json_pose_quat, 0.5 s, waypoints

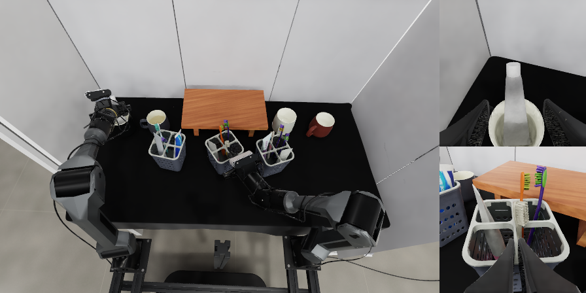R 295 -54 142, 84 43 -33, 46 -89 0, 3. L 503 409 154, 76 24 -60, 30 -95 0, 59. Camera -95 10 883, 50 -2 -87, -1 -100 2
{"right": {"position": [0.295, -0.054, 0.142], "rotation": [0.136, -0.792, -0.194, -0.563], "gripper": 0.003}, "left": {"position": [0.503, 0.409, 0.154], "rotation": [0.068, -0.884, -0.134, -0.443], "gripper": 0.059}}

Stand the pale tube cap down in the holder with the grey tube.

{"right": {"position": [0.294, -0.054, 0.136], "rotation": [0.133, -0.799, -0.195, -0.554]}, "left": {"position": [0.543, 0.423, 0.109], "rotation": [0.069, -0.880, -0.149, -0.445], "gripper": 0.060}}
